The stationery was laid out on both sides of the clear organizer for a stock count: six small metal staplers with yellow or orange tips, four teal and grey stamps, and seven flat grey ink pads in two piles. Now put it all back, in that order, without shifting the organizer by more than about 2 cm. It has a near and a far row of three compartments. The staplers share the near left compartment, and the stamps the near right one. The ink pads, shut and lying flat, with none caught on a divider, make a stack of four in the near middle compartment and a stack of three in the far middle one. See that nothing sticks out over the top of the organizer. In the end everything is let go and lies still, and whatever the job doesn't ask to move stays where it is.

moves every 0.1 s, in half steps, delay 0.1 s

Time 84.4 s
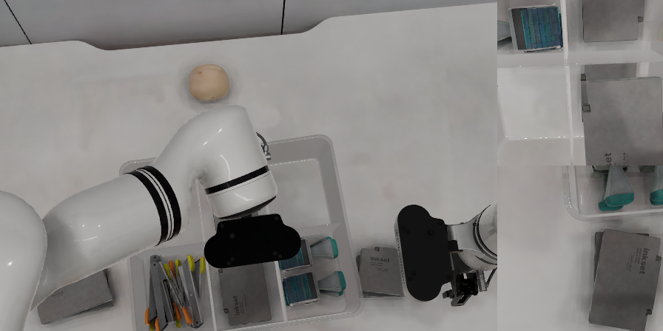C571 R562718290500600500491500600063e598599277 L490707324494593536401500484059e455606268

hold
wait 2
R500524498 L502516502502502502490
R501550496498498500500 L500534502503504505490
R501552494 L501546496
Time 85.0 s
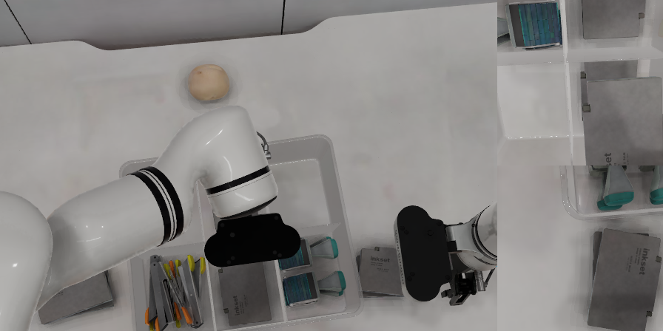C571 R562721290500600501490499600063e597600277 L490708325494593537401499485059e456607268

R496540497 L503548494
R493520495500504500500 L501544494
R490506486500508500500 L503542494e509542485
R485500485500518500500 L500532498e507536487
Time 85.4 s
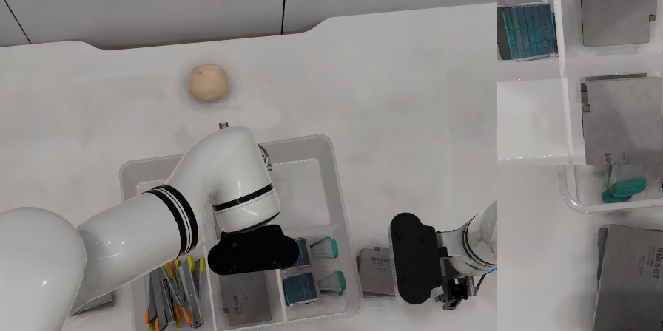C571 R562727289500600500493500600063e595606277 L491717325493592538401499486059e459613267

R481500490500528500500 L495526493
R481500494500526500500 L496512497500500500514
R482500497500522500500 L498502500500500500505
R492500498500510500481 L496500501
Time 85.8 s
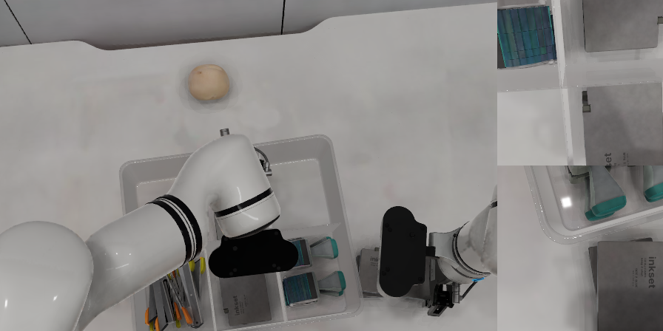C571 R559727288500600500512500599063e594607277 L491721324493593537401499486061e459617265

R496500499500502500481 L495500503
R502500502500500500486 L490472500500496500500
R501500504500500500486 L489442496500494500500
R513474505500500500486 L450448476498470498500
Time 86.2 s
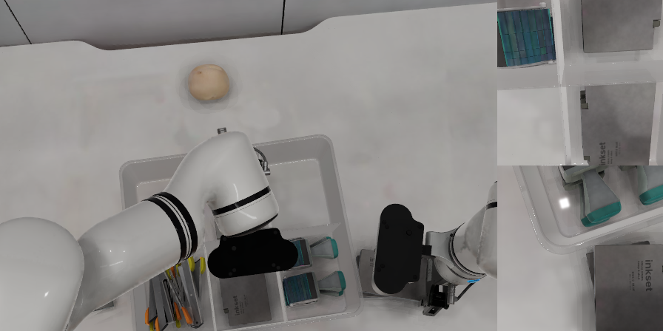C571 R558727287500600500515500599059e594606277 L490717324493593536401499485062e457616265

R523446507 L411470454497446493500
R512426511502486498490 L390490438493438495500
R495416513505472497490 L386496437493434493500
R455428514507454495490 L389500432493432493500
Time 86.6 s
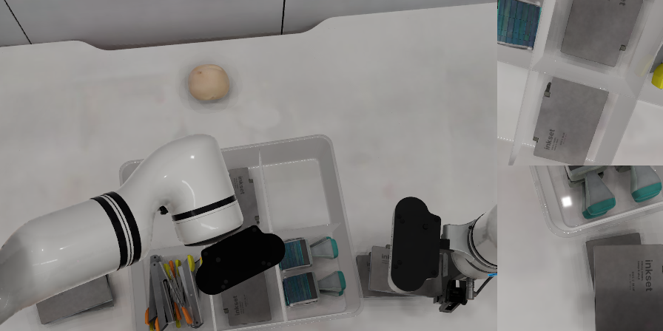C571 R560716288500600500508500600059e596599277 L475712313486595530414504449062e444611265

R426444512507440493490 L385504429493432493500
R405458508505432495490 L389506430491432492500
R407468507505432495490 L387510429491432492500
R410482511507434495490 L391514430494432491500
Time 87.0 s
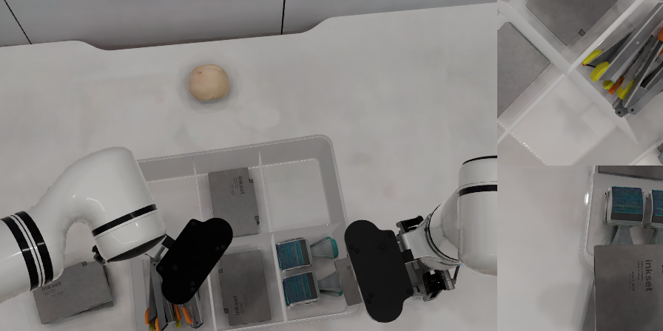C571 R546706290503600505466496594059e585592280 L454712300481597517450505414062e429610259

R409490509507434495490 L390520426492432490500
R407500507507436493490 L390522428492434490500
R407504507507436493490 L394520429493434493500e438486443
R405508504505434495490 L417516443495450495500e457486459
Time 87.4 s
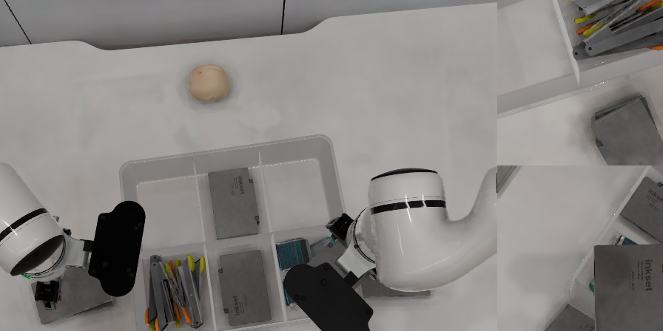C571 R529704292503599512426494567059e570592282 L434716286484599504496503400062e415610249

R407508505505436495490 L444510463494468497500
R408508503505438495490 L475504483498484498500
R406508502505436495490 L489502494
R410508503505438495490
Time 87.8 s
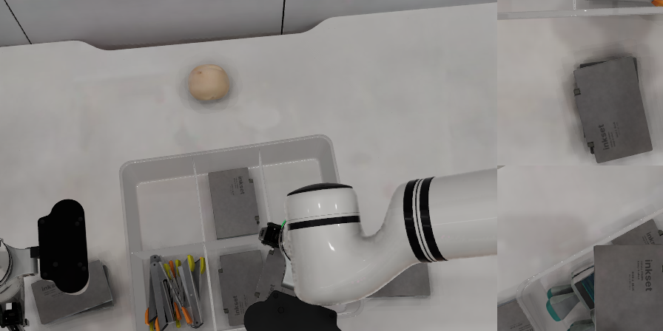C571 R511705294500599517403496525059e555596279 L424717280486599498516500401062e409608244

R414508502505442495490
R438508502505458497490
R461506503503472496490
R483504503502486498490
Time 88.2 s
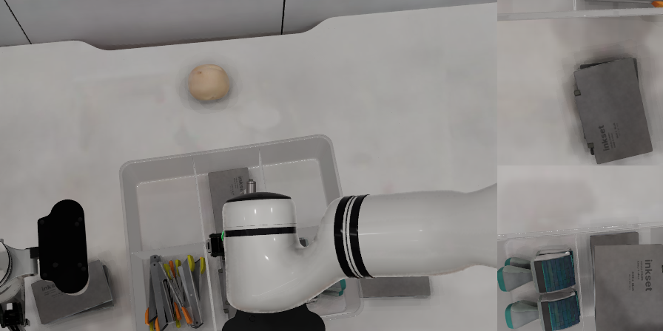C571 R496707296497598520401499488059e546599275 L424717280486599498516501401062e409608243

R492500498
hold
hold
hold
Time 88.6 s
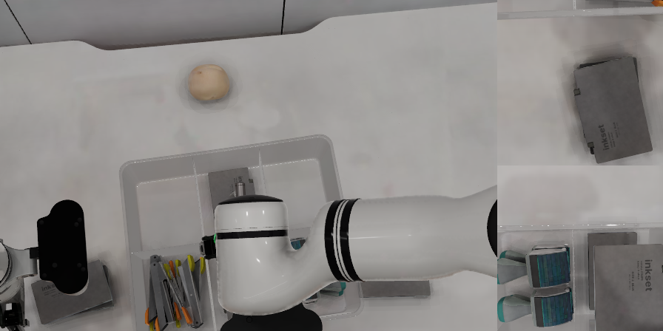C571 R495707296496598520401499484059e544600275 L424718280486599498516501401062e409609243

hold
R500512502506502501490 L500526498498502500500
R502524502509502504490 L501550496498504500500
R500540492506498503490 L505552493
R500548490 L507540497
R498550491 L511520494500496500500
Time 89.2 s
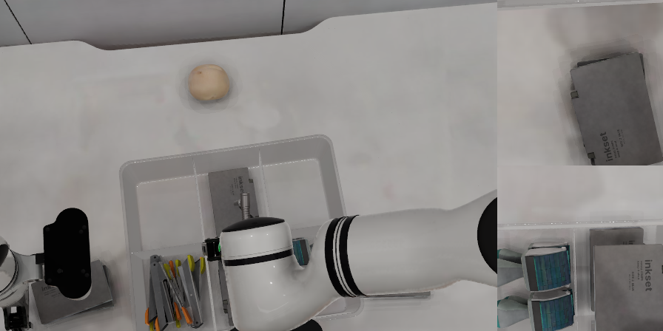C571 R495712297495597525401498485059e544602274 L423725280486599498514500401062e411613244

R497548493 L517508485500492500500
R499536496 L522502490500482500500
R499526496 L522500494498470500500
R498512500498500500514 L522500500498472500500
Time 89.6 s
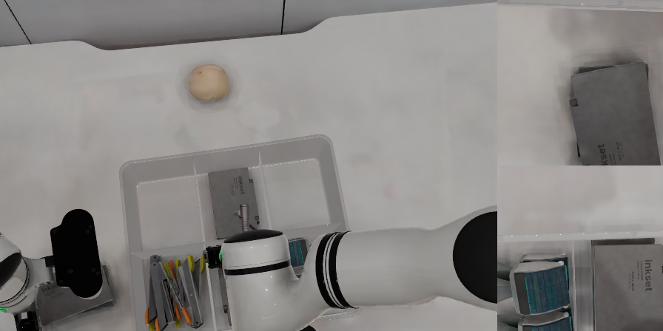C571 R495720296495597525401498485059e542608272 L426727278486599497526500403062e412616244

R500504500498500500505 L518500501500476500500
R502500502 L510500500500488500482
R502500502 L504500501500500500482
R506474503502504500500 L502498502500500500486
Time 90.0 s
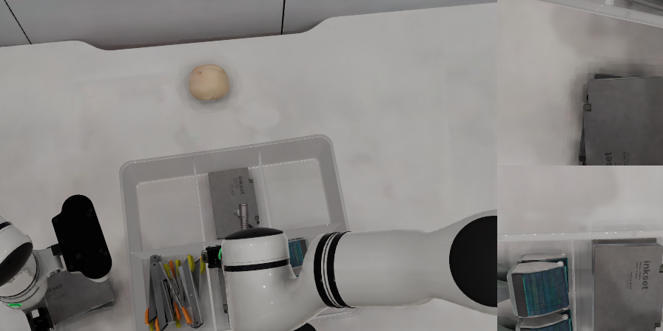C571 R495721296495597525401498485063e542609272 L428727278487599495539500408059e414617245

R512446500500508500500 L500498502500500500486
R549450501498530500500 L501470504500500500486
R587466505498554502500 L503440505
R606480500496558501500 L510422512502508500490
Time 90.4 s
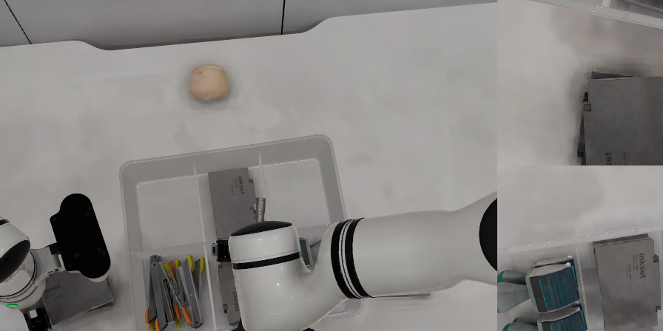C571 R501713295498597524400497503063e546602275 L428724278487599494539500408059e413614245

R608482498496560501500 L513416515502516502490
R608488498496564501500 L544442535501538504490e519456538
R607492496496564501500 L567468554503558505490e546476556
R607502496496562501500 L591484564506566503490
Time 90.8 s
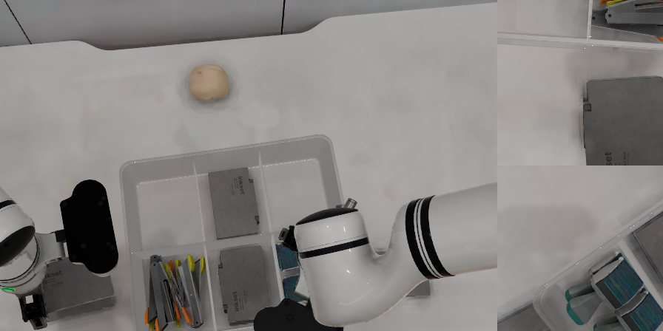C571 R522710294506598520412496547063e559598280 L433711282483599497520501402059e414606250

R607510496494562501500 L593492567506566503490
R607524494493564503500 L592498563503566505490
R607532492493566503500 L590498562503566505490
R604538489494562501500 L592496561503566505490
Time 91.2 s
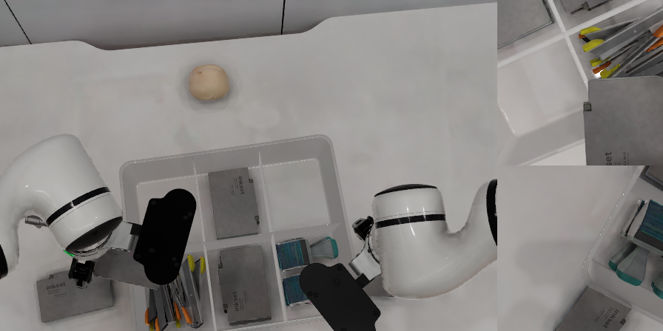C571 R543713293512599512442497581063e573598282 L450710295482598508472503404059e426606259

R598538490496560501500 L592496561504566503490
R573530494496544501500 L592496561504564503490
R549520497498530502500 L591498558503564505490
R520510500500514502500 L593498557504564503490
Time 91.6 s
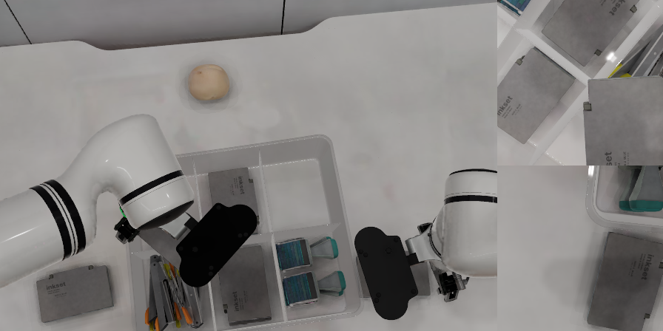C571 R560720292514599504475500597063e585601280 L467709308485597518431503428059e439607265

R508504500 L595496555504564503490
L589496554504560503490
L590498550504560503490
L564500537504542503490
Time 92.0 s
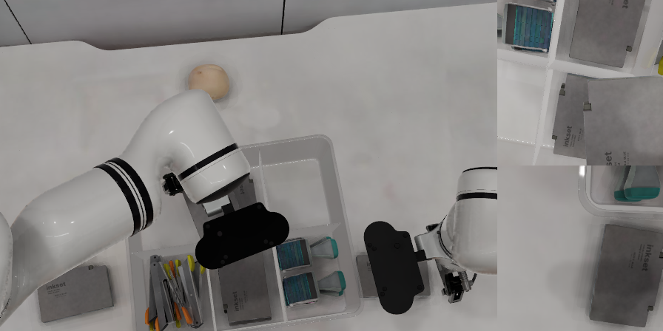C571 R561721291513599503478500598063e587602280 L483709320492596526405501468059e451608268

L540500524502526502490
L518500512500514502490
L512498502
L509498498
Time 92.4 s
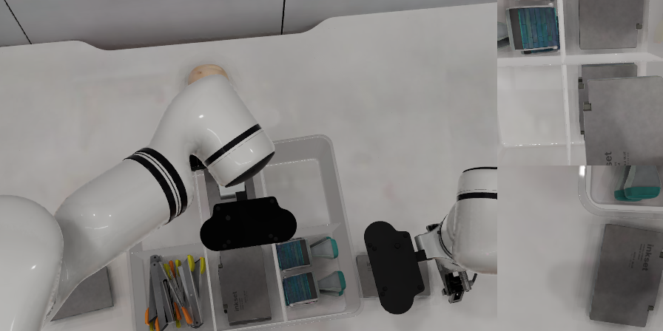C571 R562721291513599503478500598063e587602280 L490709325495596528401499484059e458609268

L504498499
L504500499
L504500499
L504500499
hold
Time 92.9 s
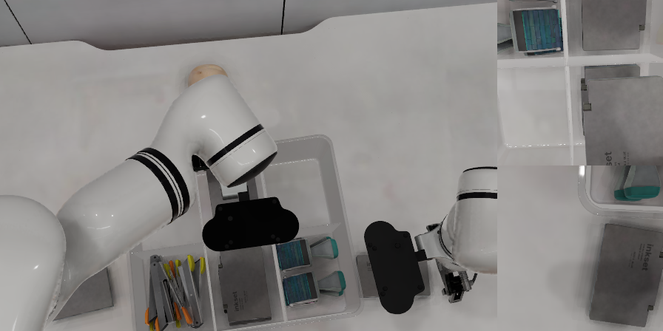C571 R562721291513599503478500598063e587602280 L490709325495596528401500485059e458609268

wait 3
R500524498 L500518500502500502490
R502550498498496500500 L498536502505502505490
R501552494 L502548498
R495540493 L503550496
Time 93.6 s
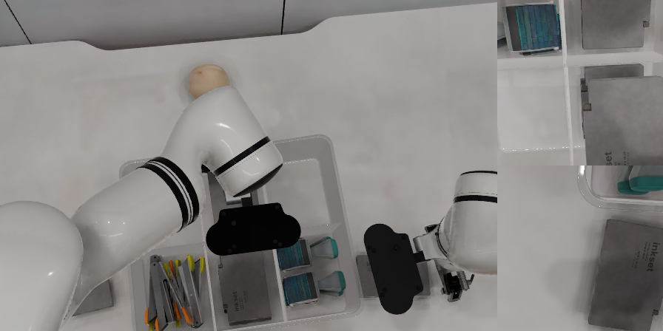C571 R562726292514599503477500597063e586606279 L490713325494595530401498485059e460611267

R490520488500504502500 L501538496
R490506480500508500500 L499528496
R483502481498520500500 L496514499498500500514
R481500484498528500500 L496504499498498500505
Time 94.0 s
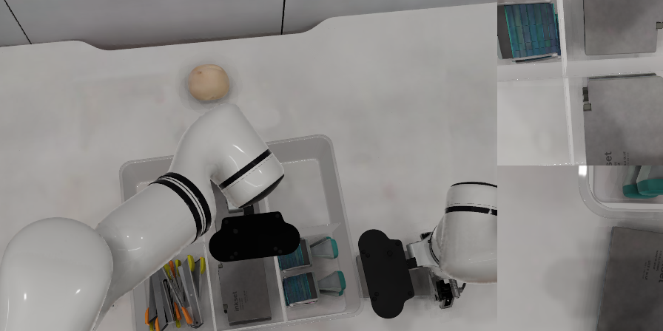C571 R561730290514599502483500598063e584610279 L491719325494595530401498486059e464616265

R481500492500528500500 L496500501
R487500493500524500500 L495500503
R493500497500514500481 L492472498500498500500
R496500499500502500481 L489444494500494500500
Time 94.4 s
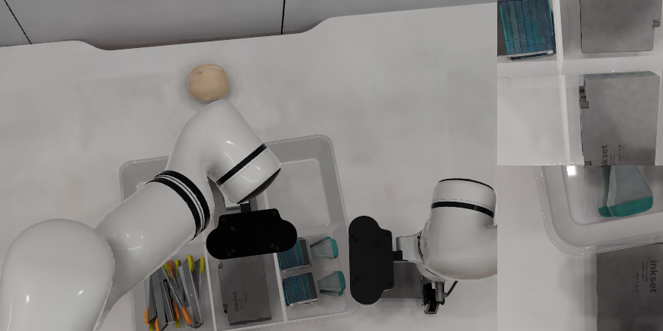C571 R558730289514599500501500600061e582611279 L490719325494595529401498485062e462615266

R500500502500500500486 L445448479498474498500
R502500502500502500486 L408464460495452493500
R511474498500502500486 L383484441491442492500
R520448492 L380490438492438490500
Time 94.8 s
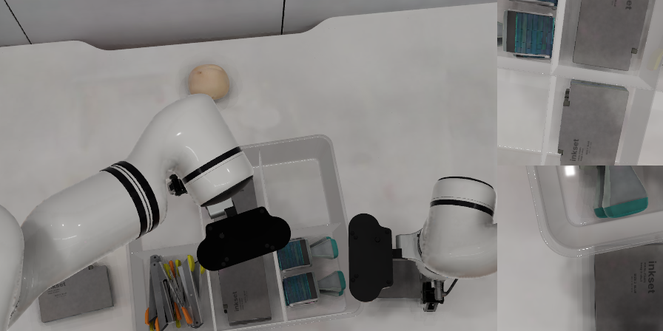C571 R559729289514599500502500600059e583609279 L481710317492597525408502461062e449608267

R526424491502498500490 L382496435492438490500
R530416492502494500490 L382498435490438490500
R492424498502472498490 L385508431490436488500
R453434503502452498490 L383518431490436490500
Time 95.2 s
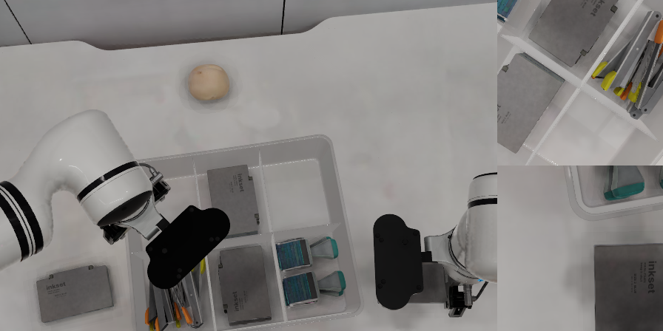C571 R563716286514599501496500600059e588599280 L459709304492599515434506425062e429605261

R411454507502440500490 L385532429490438490500e423494444
R406472510500436498490 L389538430490438488500e430496440
R398486511500434498490 L395538433492440490500
R398492513502434498490 L396540435492442490500
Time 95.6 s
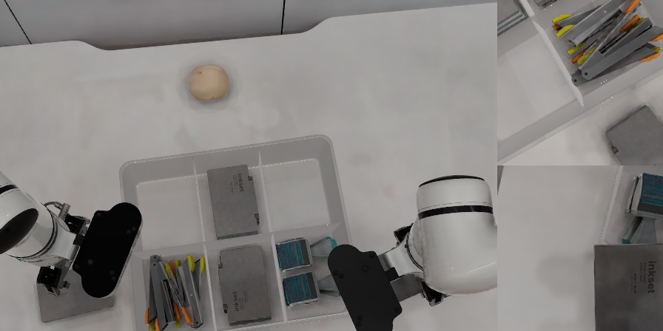C571 R547707289513599507455499589059e578594282 L438715291496600505473504404062e414605250

R396500511502434500490 L423532446493458493500
R397506509502436500490 L442524460494470497500
R397508507502436500490 L477512481496486497500
R397508507502436498490 L489504492
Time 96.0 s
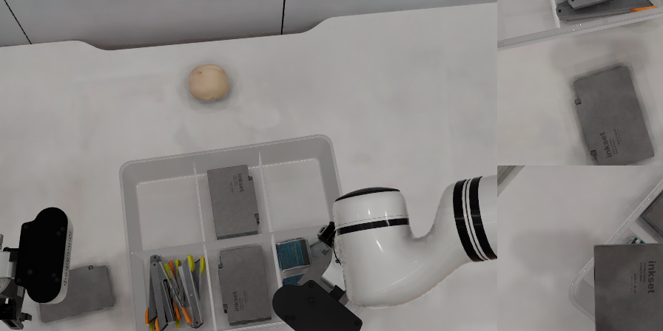C571 R527707292508599514418499558059e563595281 L425721282500600500500500400062e408607242

R397510507500436498490
R397510507500436500490 L498502498
R403510506502440500490 L496502497
R407510505502442500490 L498502498
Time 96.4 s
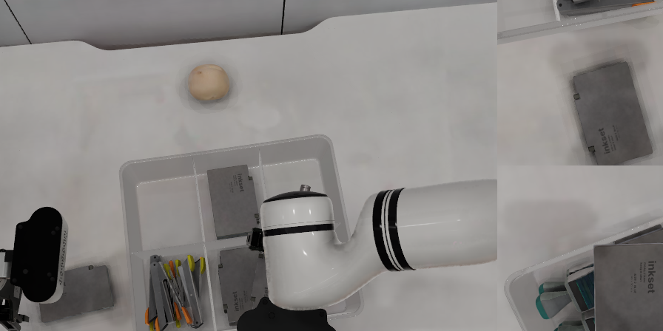C571 R507709295502598518401499513059e551599278 L424721282500600500501500400062e407607241

R432508503500458498490
R456506504500474498490
R480504500500488500490
R493502497
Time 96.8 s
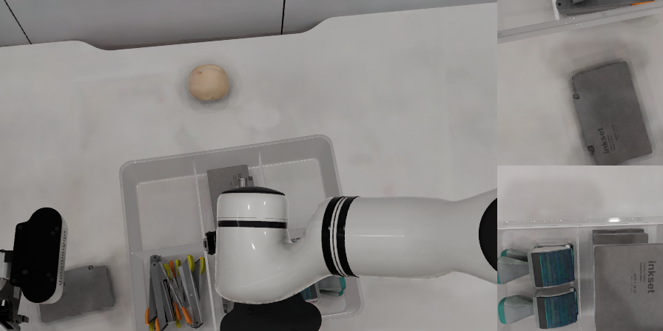C571 R495710297497598519401500485059e544603274 L424721282500600500501500400062e407607241

R499502496
R499500496
R499500496
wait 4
R498520498502500500490 L501524496500498500500
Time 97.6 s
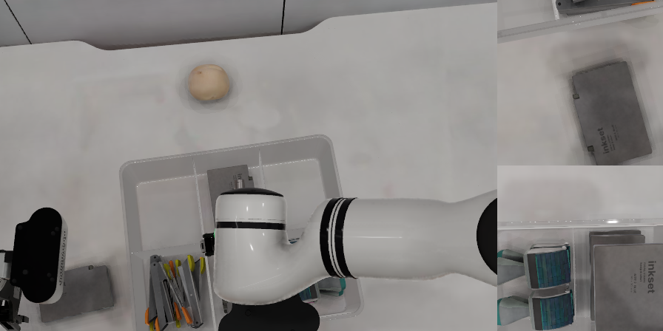C571 R495710297497598519401500485059e544604274 L424721282500600500501500400062e408608241

R499540496506500503490 L501550494
R499550494 L503552494
R498548491 L504540499500498500500
R498536498 L507520495502494500500
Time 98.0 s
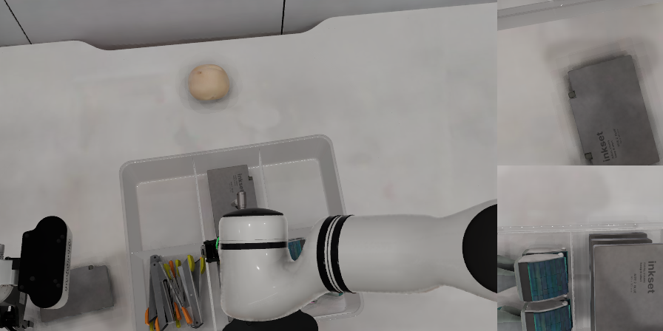C571 R494717297495598522401499485059e543607273 L424729281500600500502500400062e409612241

R500526500 L511506488500492500500
R500512502500500500514 L514498490500482500500
R502504502500500500505 L515498495500472500500
R503500505 L516498499500476500500
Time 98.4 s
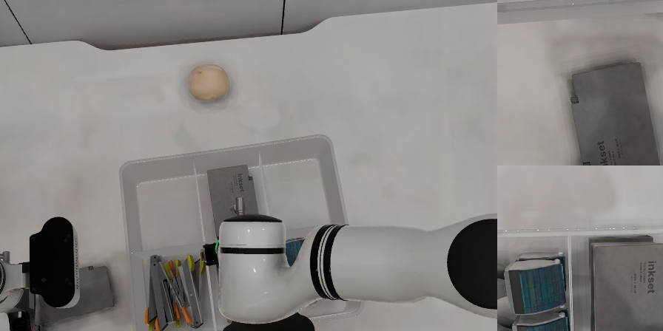C571 R494721296495598521401498485061e542611271 L426731279500600500515500401062e410614241

R503500507 L514500501500478500500
R515476505498502500500 L512498502502488500482
R526452501 L506498503502500500482
R568446507494502497500 L499498504500502500486
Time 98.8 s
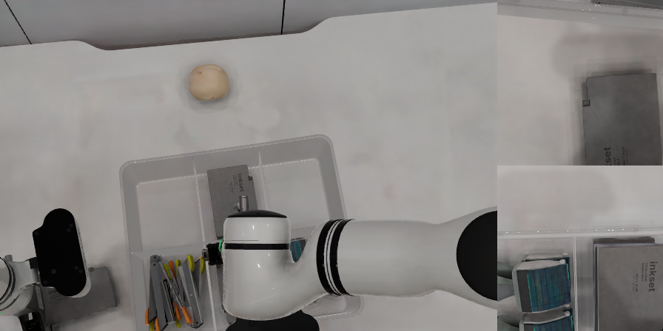C571 R496719296495598520401498485063e545608273 L428731278500600500528500404059e410614241

R604452510491500496500 L495498507500500500486
R624456514489502496500 L500466508502500500486
R624456512486504497500 L505434507
R624454512486504497500 L510412514502510500490
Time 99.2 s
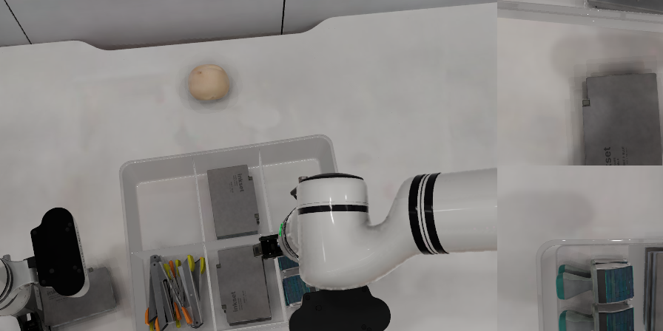C571 R515709295497599512401499484063e561598280 L429727278500600499528499404059e409611242

R624454512488504498500 L514406513502518500490
R620456511490504498500 L553418520502540500490
R619458509488506498500 L581434526500560500490
R590470507492504498500 L604452532500572498490
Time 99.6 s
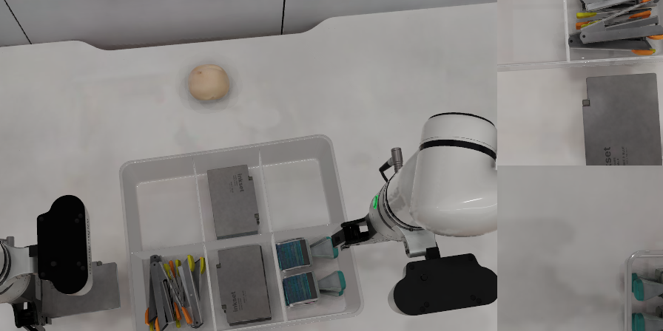C571 R538700296499600503401499483063e582590281 L436711280499600499507499400059e408601244

R564480508496504497500 L604468532502570498490e555482562
R528490501 L606488529502570500490e566494562
R510496502 L608496533502572498490
L610508531500572498490
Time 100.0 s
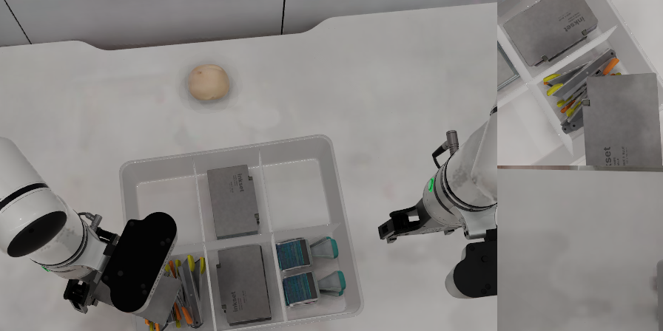C571 R549697297500600500401500485063e591586279 L455706286499600500457500410059e419599255

L607514527500570500490
L612516524500570498490
L612516524500570498490
L608516523498568500490
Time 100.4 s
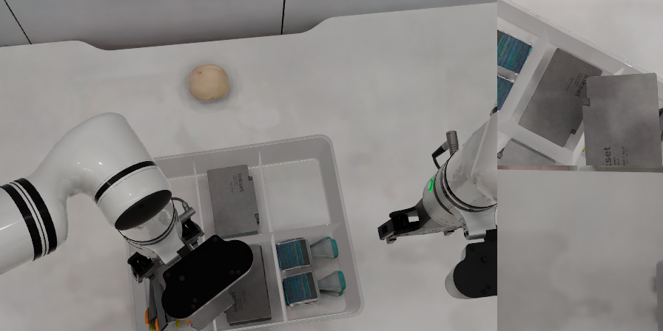C571 R548697297500600500401500485063e591586279 L476709292500600500418500443059e436604264

L608514521498568500490
L583510514500548498490
L555508509500532498490
L525504507500516500490
